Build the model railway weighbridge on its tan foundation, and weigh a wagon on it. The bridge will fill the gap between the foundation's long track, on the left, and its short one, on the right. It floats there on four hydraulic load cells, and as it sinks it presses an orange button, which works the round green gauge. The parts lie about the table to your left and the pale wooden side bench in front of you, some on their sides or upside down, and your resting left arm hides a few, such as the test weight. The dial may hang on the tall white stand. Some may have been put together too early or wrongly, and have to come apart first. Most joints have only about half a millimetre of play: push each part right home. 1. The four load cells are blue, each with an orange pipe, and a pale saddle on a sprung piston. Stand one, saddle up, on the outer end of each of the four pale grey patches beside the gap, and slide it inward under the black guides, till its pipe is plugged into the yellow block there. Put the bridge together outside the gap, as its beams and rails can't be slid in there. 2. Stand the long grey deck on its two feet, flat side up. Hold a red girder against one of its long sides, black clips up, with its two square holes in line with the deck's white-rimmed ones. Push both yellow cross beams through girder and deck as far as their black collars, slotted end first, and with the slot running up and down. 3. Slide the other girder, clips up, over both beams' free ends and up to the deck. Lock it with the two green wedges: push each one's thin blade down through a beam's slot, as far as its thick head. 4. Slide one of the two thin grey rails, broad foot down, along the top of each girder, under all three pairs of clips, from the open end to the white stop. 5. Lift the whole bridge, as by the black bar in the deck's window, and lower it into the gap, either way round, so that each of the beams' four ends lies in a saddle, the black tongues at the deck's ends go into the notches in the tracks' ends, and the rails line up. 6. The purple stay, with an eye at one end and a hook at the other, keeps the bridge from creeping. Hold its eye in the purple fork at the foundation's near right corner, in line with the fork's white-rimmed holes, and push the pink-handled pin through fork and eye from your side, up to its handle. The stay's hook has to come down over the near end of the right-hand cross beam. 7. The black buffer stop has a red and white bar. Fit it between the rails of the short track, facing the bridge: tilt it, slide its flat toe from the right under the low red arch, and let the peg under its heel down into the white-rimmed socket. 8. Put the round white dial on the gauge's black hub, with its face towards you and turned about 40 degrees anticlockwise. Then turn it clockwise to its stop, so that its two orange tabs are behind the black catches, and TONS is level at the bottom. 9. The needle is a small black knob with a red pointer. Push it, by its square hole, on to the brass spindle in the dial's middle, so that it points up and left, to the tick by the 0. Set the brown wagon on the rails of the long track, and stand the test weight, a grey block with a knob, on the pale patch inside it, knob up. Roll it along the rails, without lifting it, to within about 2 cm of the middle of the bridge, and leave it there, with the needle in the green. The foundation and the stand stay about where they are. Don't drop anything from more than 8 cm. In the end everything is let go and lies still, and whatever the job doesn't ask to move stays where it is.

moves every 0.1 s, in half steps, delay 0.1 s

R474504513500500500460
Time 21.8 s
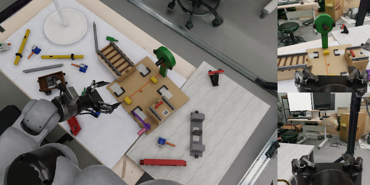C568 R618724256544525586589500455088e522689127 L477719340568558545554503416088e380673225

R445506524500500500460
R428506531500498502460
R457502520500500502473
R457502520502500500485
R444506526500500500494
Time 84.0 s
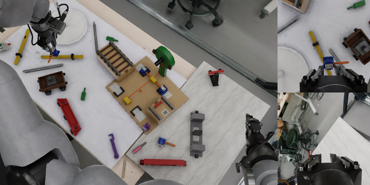C568 R590713312522568570515569429022e562712182 L410731390487599504462499407026e416587326

L571498466498476498490
L558500472500480498490
L556502470500478500490
L564500469500474500490
L554500474500482498490
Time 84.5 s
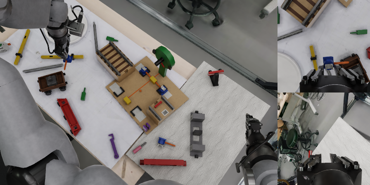C568 R590713312522568570515569429022e562712182 L424731383486599501485499401026e419584325

L552502473500482498490
L562502469498474500490
L554500474498482498490
L553500477500482498490
L560502470500472500490
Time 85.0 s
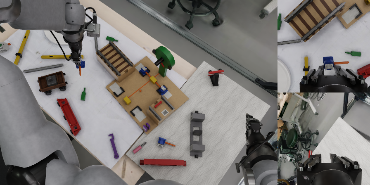C568 R590713312522568570515569429022e562712182 L437731376487599498506498400026e422583326

L556504474500480498490e544488507
L554506473500482498490e560482508
L552506469500476502490
L546506472498482500490
L552510473498482500490e554492509
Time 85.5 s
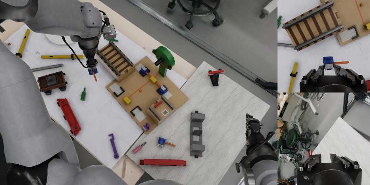C568 R590713312522568570515569429022e562712182 L450732369488599495528498404026e430581327

L560514472500474500490e575490510
L547512476500482500490
L544516472500482500490
L552520471500476500490e574500506
L552520471498480500490e594496502
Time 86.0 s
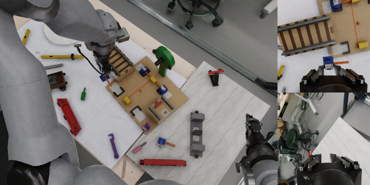C568 R590713312522568570515569429022e562712182 L463735362490599492549498413026e441581329

L522528488501490504490
L509534494
L510532498500496498490e556516507
L512524500e565510501
L498518502
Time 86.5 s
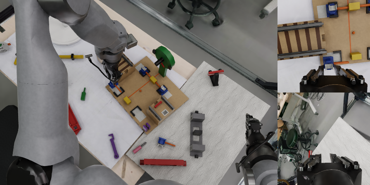C568 R590713312522568570515569429022e562712182 L469742359491599491556498417026e457583331

L500516500500498502490
L504514501e533510501
L508514501500498500490e538508498
L502512502
L500512502
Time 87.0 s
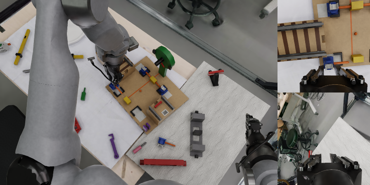C568 R590713312522568570515569429022e562712182 L470745358490599491558498418026e466585331

L502510502
L504506501e520504497
L506502501e520502497
hold
hold
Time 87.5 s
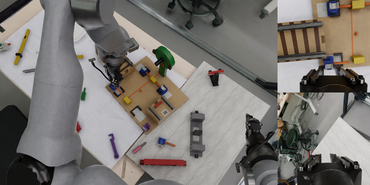C568 R590713312522568570515569429022e562712182 L470747358490599491558498418026e469587331

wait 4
L500508502
L498516502
L500514500
L504508499e520506499
L506502499e521502494
